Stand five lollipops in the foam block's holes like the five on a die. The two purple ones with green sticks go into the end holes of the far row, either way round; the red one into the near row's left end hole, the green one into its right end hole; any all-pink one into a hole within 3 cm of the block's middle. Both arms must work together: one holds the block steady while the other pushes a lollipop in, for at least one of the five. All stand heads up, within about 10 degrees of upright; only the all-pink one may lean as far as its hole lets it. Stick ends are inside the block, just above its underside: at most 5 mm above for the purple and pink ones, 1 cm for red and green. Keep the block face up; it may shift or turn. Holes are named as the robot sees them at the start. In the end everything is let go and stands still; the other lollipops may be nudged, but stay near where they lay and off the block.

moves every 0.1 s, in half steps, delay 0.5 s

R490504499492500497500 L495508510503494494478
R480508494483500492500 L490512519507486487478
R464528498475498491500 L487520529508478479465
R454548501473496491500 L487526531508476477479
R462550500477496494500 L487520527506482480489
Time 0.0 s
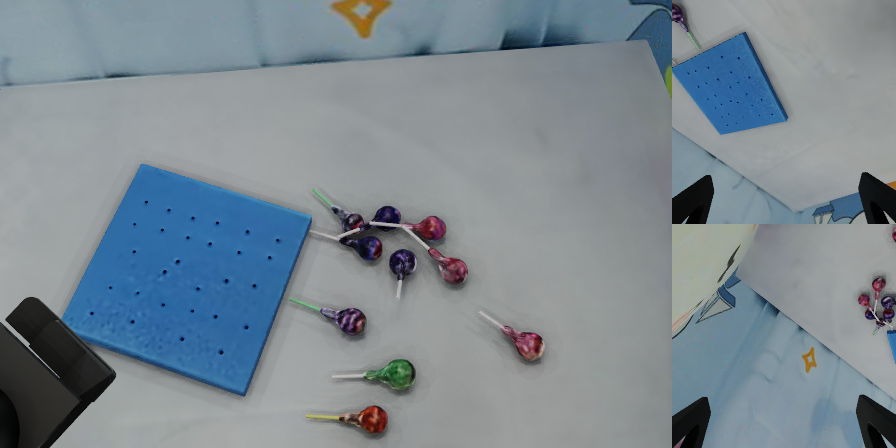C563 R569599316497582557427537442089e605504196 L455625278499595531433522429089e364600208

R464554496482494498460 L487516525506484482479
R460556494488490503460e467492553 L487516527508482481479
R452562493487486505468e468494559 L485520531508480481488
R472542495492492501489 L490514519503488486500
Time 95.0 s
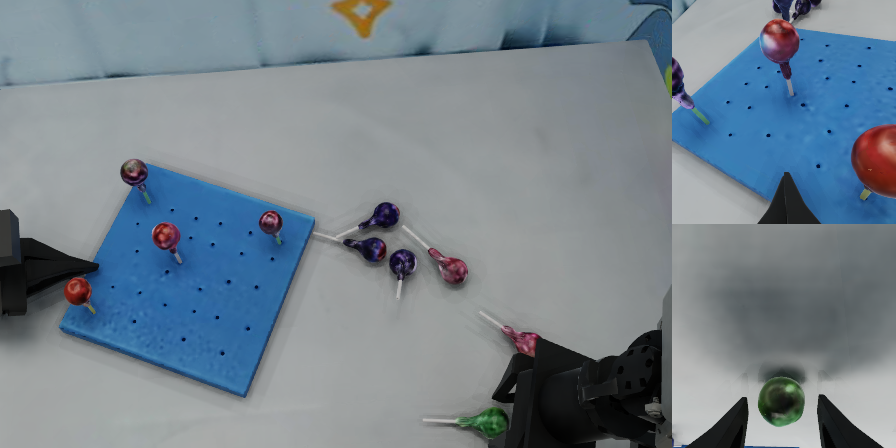C563 R539687291460591509477499403042e583530290 L443684330588543522518514403000e387671210

R498500502500500500488 L496506498
R498498502500500500488 L496506498
L496506498
L496506498
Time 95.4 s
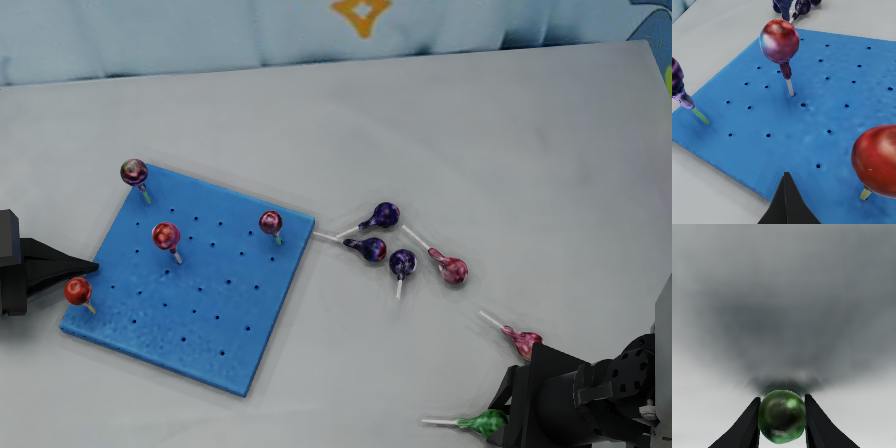C563 R539688291459591508478499402026e582532292 L443684330588543522518514403000e387671210

L496506500
L496504500
L496506498
L496506498
L496506498
L496506498
R498490500492506495490 L496506500
R496480500487510493490 L496506498
R483470506483518490490 L496506498
R475470510479524488490 L496506498
R463474510477526490490 L496506498
R463478512479528492490 L496506500
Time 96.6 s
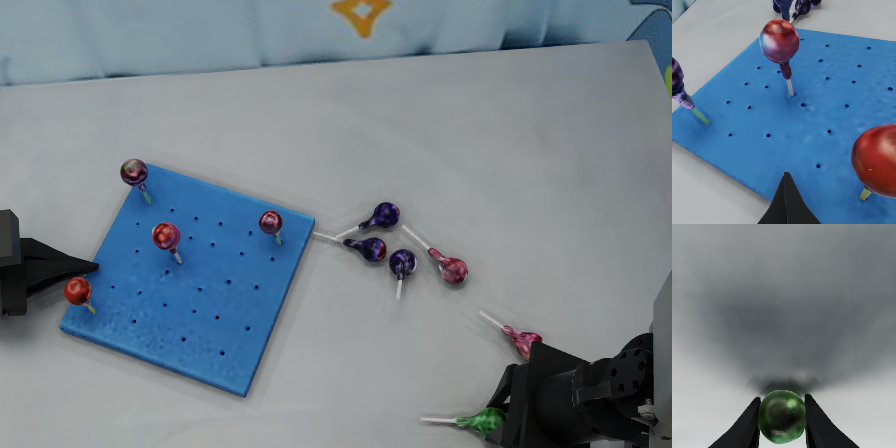C563 R539688291461592506476497403026e582531291 L443684330588543522518514403000e387671210

R458482514478528496490 L496506500
R457484512478530496490 L496506498
R452486513478532498490 L496506498
R451486509478530500490e505512515 L496506498
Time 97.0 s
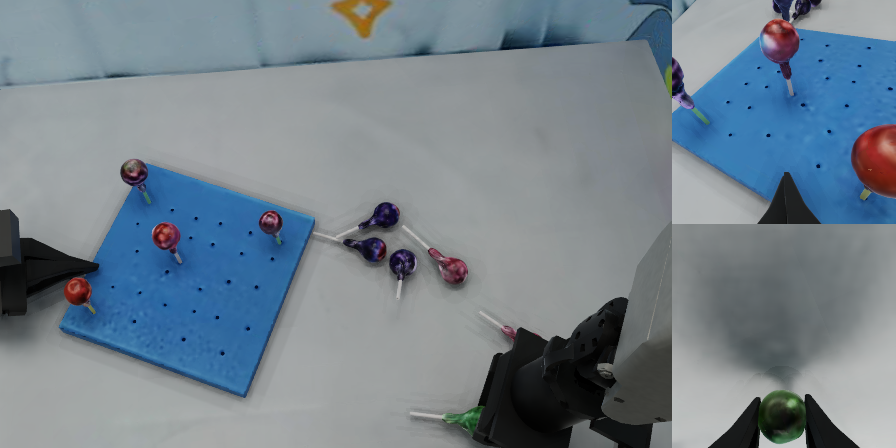C563 R534683291469595497461484409026e582527287 L443684330588543522518514403000e387671210

R453488509476530502490 L496506498
R453488511476530504490 L496506498
R452488515478530504490 L496506498
R450488513478530504490 L496506498
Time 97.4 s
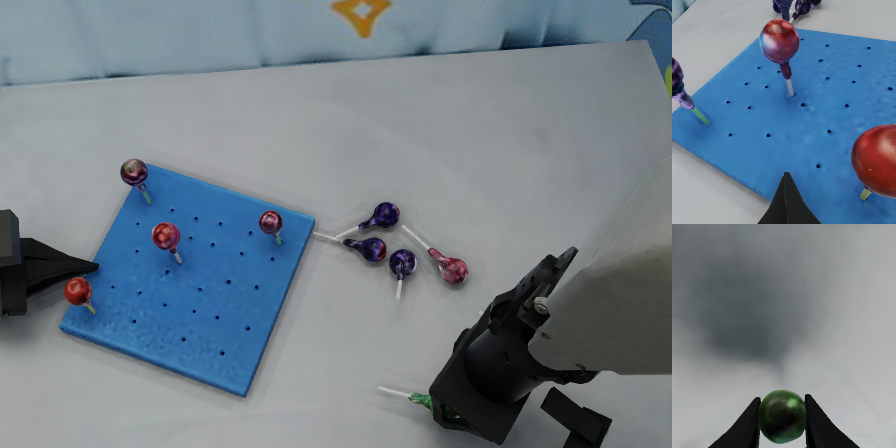C563 R524679293470595489441473424026e581527287 L443684330588543522518514403000e387671210

R453488511478530504490 L496506498
R455490512476530504490 L496506498
R455490512476528504490 L496506498
R456490514476528504490 L496504500
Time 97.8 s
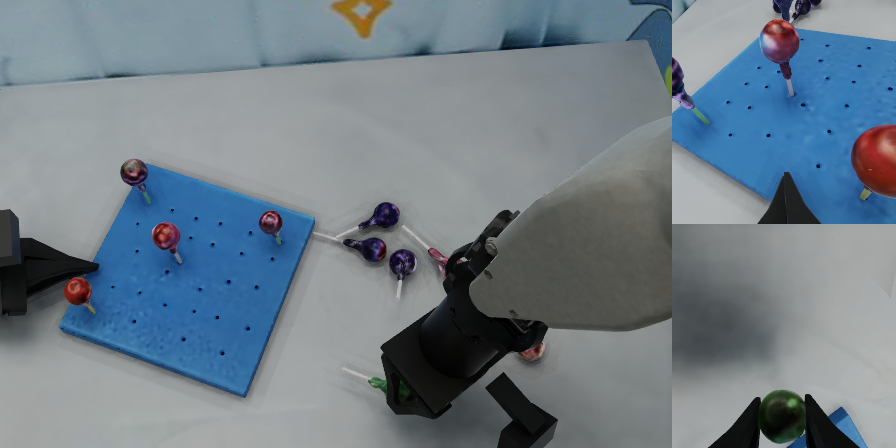C563 R514676295465592480427460445026e581529290 L443684330588543522518514403000e387671210

R457488512476528504490 L496506498
R459490512476528504490 L496506498
R461490512473526505490 L496506498
R463490510473526505490e481514512 L496506498
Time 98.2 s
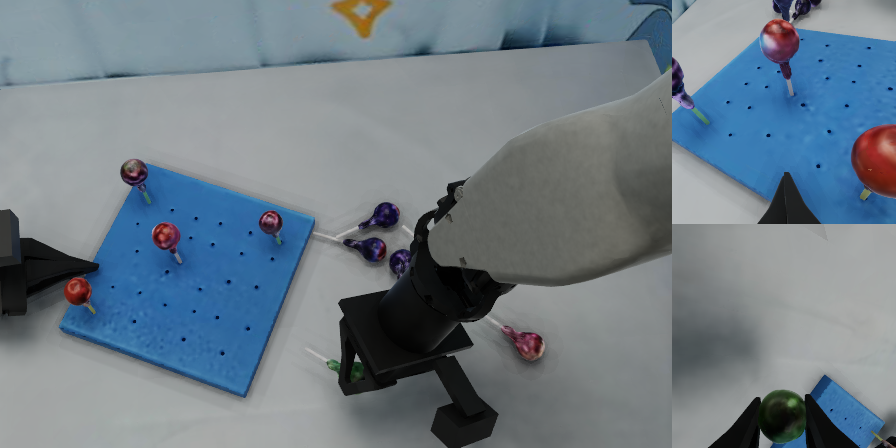C563 R504673298456586473419450470026e580532292 L443684330588543522518514403000e387671210

R465492513472526503490e481512510 L496506500
R465492511474524501490 L496506500
R467490513474526503490 L496506498
R469492509472526503490 L496506498
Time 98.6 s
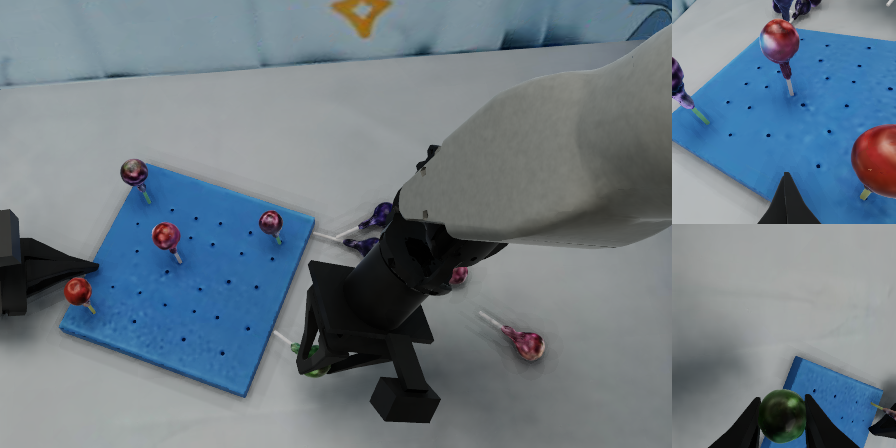C563 R495670300447579468418443497026e577535295 L443684330588543522518514403000e387671210

R471494507470524501490e510528523 L496506500
R473494507470522501490e518532526 L496506498
R473492507468524503490 L496506498
R477492512470524501490 L496506498
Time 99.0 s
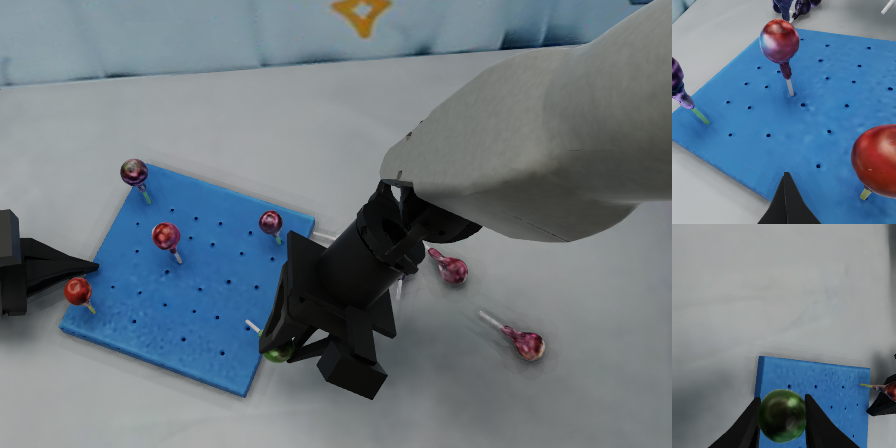C563 R487667303438570464422443525026e575538297 L443684330588543522518514403000e387671210

R479494510470522499490 L496506498
R481496508468522499490e524534522 L496506498
R485502505468520497490e530538525 L496506500
R490506503466522497490 L496506498
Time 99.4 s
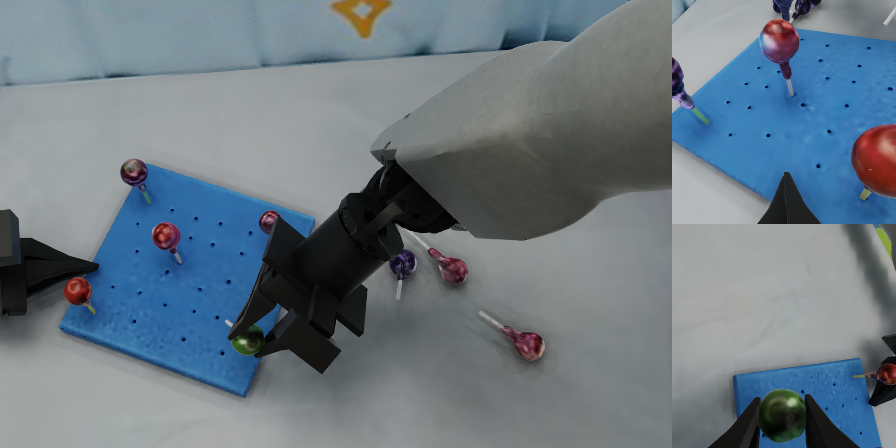C563 R481665304431561461429451550026e575542301 L443684330588543522518514403000e387671210

R502518500480514496490 L496506498
R502518496494504499490 L496506500
R507518493 L496506498
R504512496 L496506498
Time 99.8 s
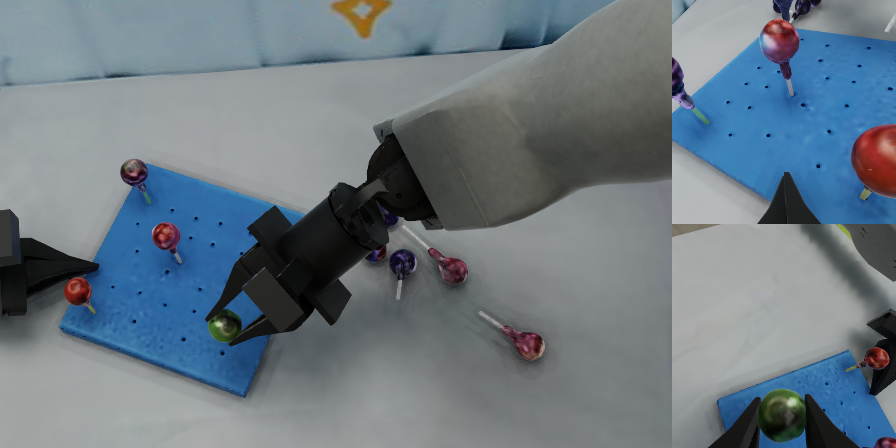C563 R476663305425552459437465570026e577547304 L443684330588543522518514403000e387671210

R504512496 L496504498
R505514494 L496506498
R507514495 L496506498
R507514495 L496506498
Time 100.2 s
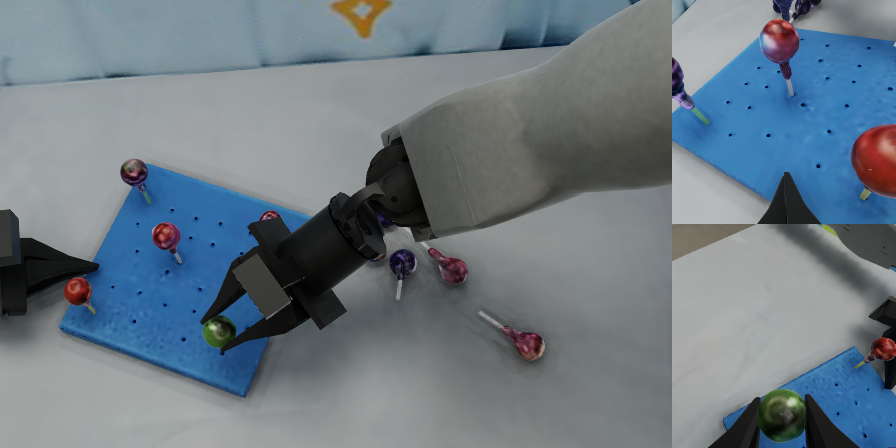C563 R476666306424550459441472576026e579551307 L443684330588543522518514403000e387671210

R505512494 L496506500
R503508494 L496506498
R502506496 L496506498
R502504498 L496506500
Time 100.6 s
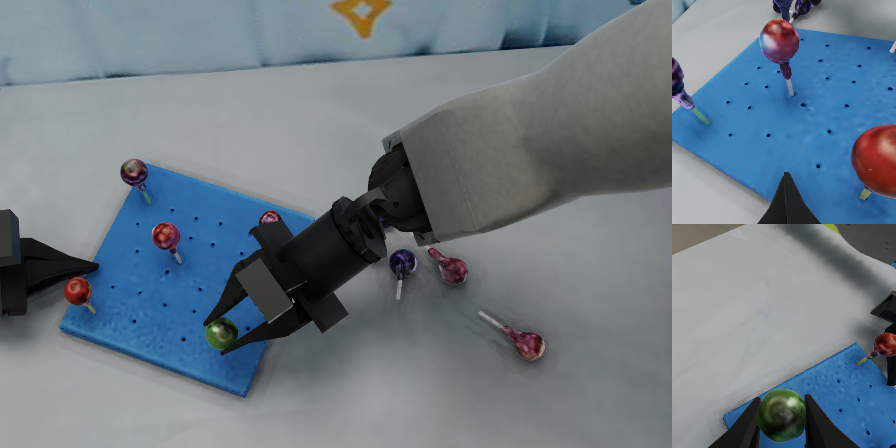C563 R476668305424550460442472576026e579552307 L443684330588543522518514403000e387671210

R502502498 L496506498
R502502498 L496506498
R504502498 L496506498
L496506498
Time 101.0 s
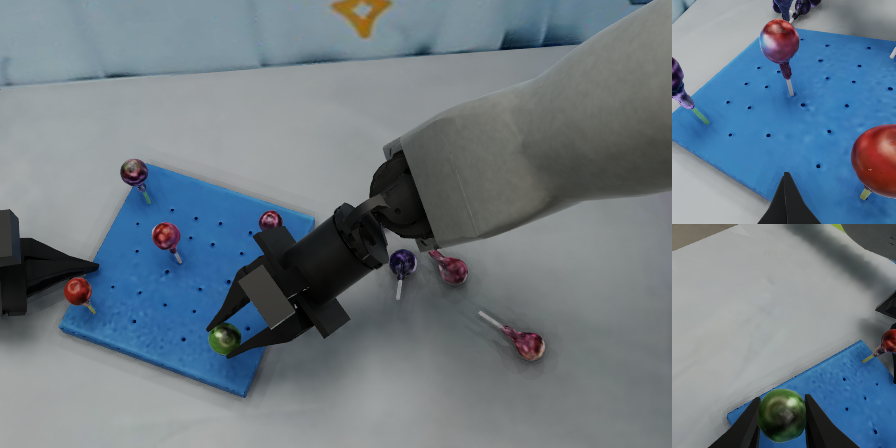C563 R477669305424550460442473576026e579553308 L443684330588543522518514403000e387671210

L496506500
L496506498
L496506498
R500500498 L496506500
R500500498 L496506500
R500502496 L496506498
R500502496 L496506498
R502502496 L496506498
R502502496 L496506498
R500502498 L496506498
